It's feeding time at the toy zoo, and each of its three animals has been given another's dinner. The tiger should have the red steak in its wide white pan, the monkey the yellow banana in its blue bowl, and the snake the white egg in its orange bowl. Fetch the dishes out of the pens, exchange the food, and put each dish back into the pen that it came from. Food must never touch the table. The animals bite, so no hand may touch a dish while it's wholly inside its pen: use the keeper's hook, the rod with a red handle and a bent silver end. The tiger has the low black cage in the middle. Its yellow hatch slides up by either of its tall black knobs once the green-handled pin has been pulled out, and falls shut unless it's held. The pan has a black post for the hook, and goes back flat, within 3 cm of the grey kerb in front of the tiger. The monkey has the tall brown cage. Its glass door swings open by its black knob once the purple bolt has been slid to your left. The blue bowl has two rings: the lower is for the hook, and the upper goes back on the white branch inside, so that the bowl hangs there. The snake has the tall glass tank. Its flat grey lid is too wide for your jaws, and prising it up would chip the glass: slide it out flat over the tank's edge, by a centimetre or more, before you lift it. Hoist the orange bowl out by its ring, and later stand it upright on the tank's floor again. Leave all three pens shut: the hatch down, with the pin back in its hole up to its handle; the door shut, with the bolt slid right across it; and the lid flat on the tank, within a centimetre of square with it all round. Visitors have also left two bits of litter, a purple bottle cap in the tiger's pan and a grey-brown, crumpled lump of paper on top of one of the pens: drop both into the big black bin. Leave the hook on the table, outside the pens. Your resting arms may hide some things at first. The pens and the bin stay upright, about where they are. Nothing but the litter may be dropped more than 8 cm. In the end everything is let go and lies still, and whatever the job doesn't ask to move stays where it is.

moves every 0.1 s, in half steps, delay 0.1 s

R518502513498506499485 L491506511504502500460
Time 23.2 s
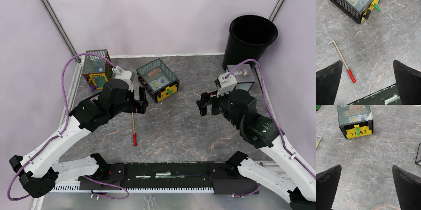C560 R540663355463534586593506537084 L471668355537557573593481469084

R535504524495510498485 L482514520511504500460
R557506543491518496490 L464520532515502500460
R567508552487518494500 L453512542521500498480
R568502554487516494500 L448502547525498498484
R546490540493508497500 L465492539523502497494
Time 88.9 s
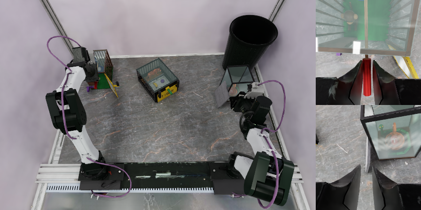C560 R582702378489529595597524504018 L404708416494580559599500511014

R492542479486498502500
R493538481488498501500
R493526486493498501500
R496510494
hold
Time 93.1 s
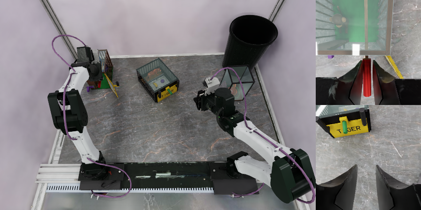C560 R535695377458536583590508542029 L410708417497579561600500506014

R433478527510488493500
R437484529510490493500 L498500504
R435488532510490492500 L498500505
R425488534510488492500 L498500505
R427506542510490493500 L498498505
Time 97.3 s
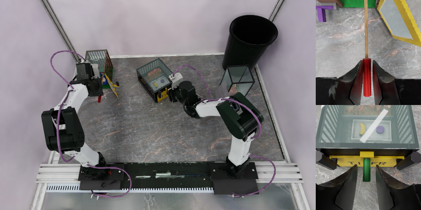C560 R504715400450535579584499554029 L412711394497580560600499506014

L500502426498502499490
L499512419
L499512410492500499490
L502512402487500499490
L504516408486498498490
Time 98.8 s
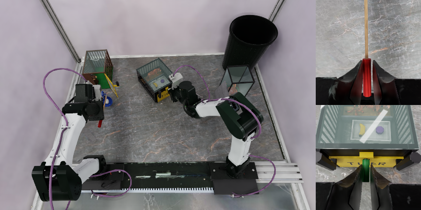C560 R504715401450535579584499554011 L422704354500587549600498502014

R518528464490498493490 L507504470486496502490
R528532451486500492490 L498502484490494502490
R538538440485500489490 L493500490495492502490
R545542435482500487490 L493498490497492503490
R545546433480500487490 L493496490497494503490
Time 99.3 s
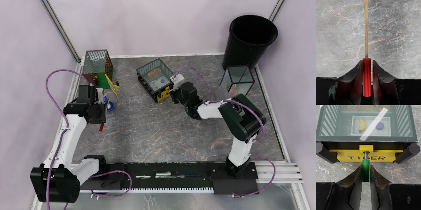C560 R507715397450536579584499554011 L424705351501589545600498501014

R541532437476500485490 L494496493497494503490
R539516443476500485490 L495496491497494503490
R523468469485500489490 L494496493497494501490
R512430488494500495490 L496498494
R503418503 L497500497
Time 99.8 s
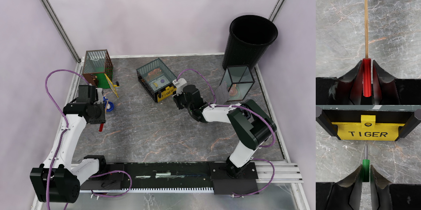C560 R512717389452548573583499555011 L423705350500590544600499503014

R494430532496500498490
R490456551491498496490
R490484570488498492490
R494510583483500488490
R500526559483500488490
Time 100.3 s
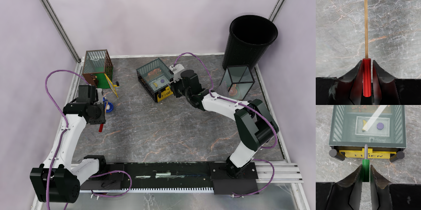C560 R507703400450549572583501556011 L423705350499590543600499504014

R499524556485500489490
R496512562489500491490
R496504562493500492490
R497502566494502493490
R498508563494502493490
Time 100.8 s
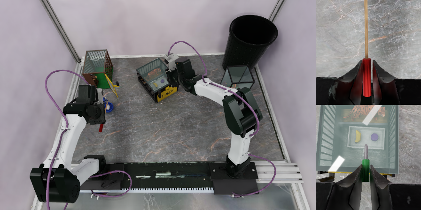C560 R504704413452555568583502556011 L423705350499590543600499504014

R498514554500502496490
R499520541505502498490
R511538514502502496490
R514542502500502496490
R508520506503502497490
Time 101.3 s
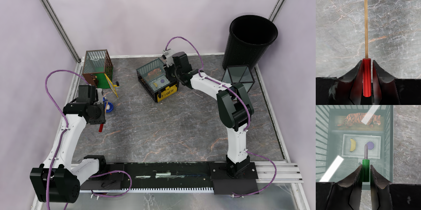C560 R502706419453556568583501556011 L423705350499590543600499504014

R501502512507504499490
R501496513507504499490
R501496513507504499490
R502496514507504499515
R504496515507504499515
R504496515507504499514
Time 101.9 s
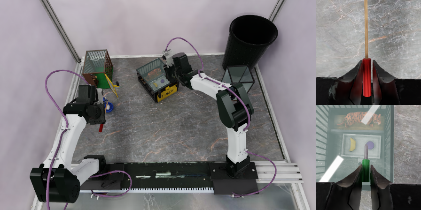C560 R502707419453556568583501556018 L423705350499590543600499504014

R504496515507504499500
R503496512507504499500
R502498510
R502498505
hold
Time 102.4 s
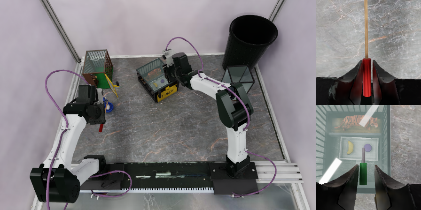C560 R502706421454554571584499555025 L423705350499590543600499504014

hold
R502504496
R502504496
R512502483493500497500
R521498468487500494500
R523484464489498495500
R520468461493498497500
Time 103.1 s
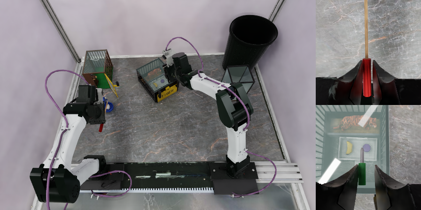C560 R503708420455556570584499554025 L423705350499590544600499504014

R517448466
R516440470
R514448473
R511458474499498502500
R510464478501498503500
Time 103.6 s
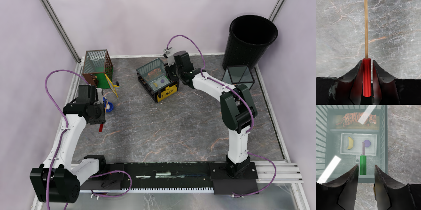C560 R505702417456557569584499555025 L423705350499590544600499504014

R508460482
R507456484505498504500
R507460484
R507464484
R507470484
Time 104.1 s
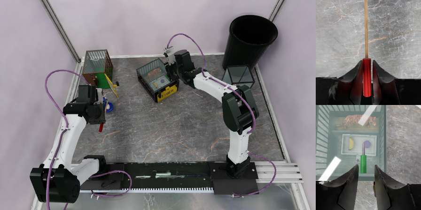C560 R505699417455555570584499555025 L423705350499590544600499504014

R507474484
R507476484
R507476484
R507476484
R507478485
R505488489
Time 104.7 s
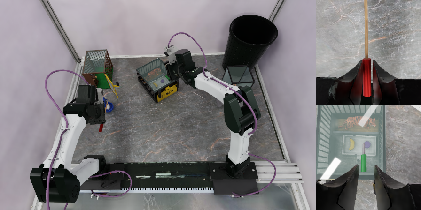C560 R505695416454553571584499555025 L423705350499590544600499504014

R502504495
R502516496
R503518499
R502514501
R501510503
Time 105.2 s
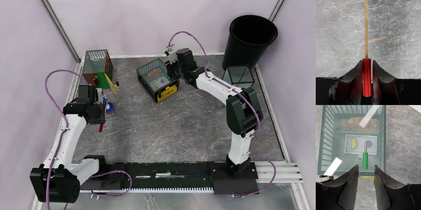C560 R506694415453554570583499556025 L423705350499590544600499504014

R501508503
R498508504
R499508502
R498508504
R498508504
R499506502
R499506502
R499504502
hold
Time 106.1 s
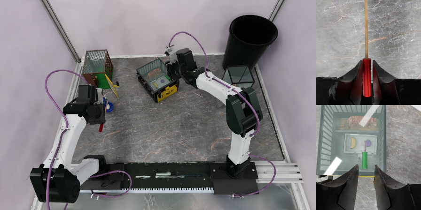C560 R506695415454554570583499555025 L423705350499590544600499504014

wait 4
L500502500497500501490
L500506500
L501512498493500501490
L503518499488500501490
L501520498488502501490
L500518500488500501490
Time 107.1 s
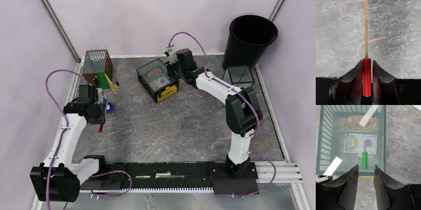C560 R506696415454554570583499555025 L423706350499591542600499504014

L500510500493500501490
L501506498
L505504504497502501490
L507504510500504500490
L511506509499506502490
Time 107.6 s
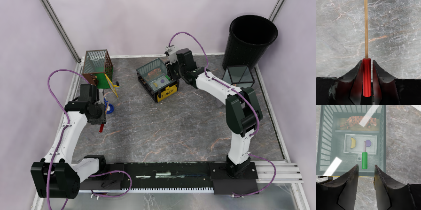C560 R506696415454554570583499555025 L423707350499592540600499504014

L515508507497508501490
L521508503496510500490
L522506499496512500490
L516506498497510501490
L513504499497508501490
